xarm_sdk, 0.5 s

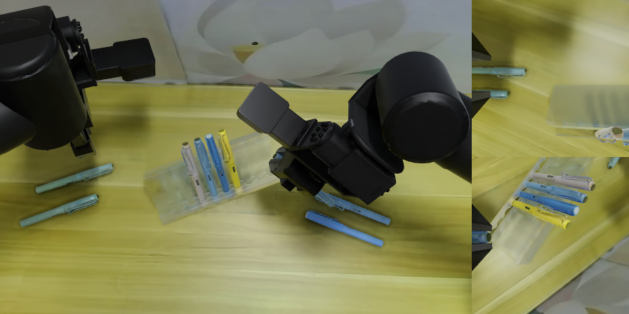R 347 -25 114, 23 27 -93, 83 -56 4, 13. L 374 276 121, -26 2 -97, -91 -33 24, 33. Camera 157 44 839, 26 0 -97, 1 -100 0
right.set_servo_cartesian([346.6, -25.2, 113.9, 177.4, -20.7, 56.9])
right.set_gripper_position(103)
left.set_servo_cartesian([373.5, 276.2, 120.6, 166.0, 5.9, -71.4])
left.set_gripper_position(261)

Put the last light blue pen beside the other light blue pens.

right.set_servo_cartesian([345.1, -102.6, 55.2, 180.0, -10.1, 70.1])
right.set_gripper_position(0)
left.set_gripper_position(264)
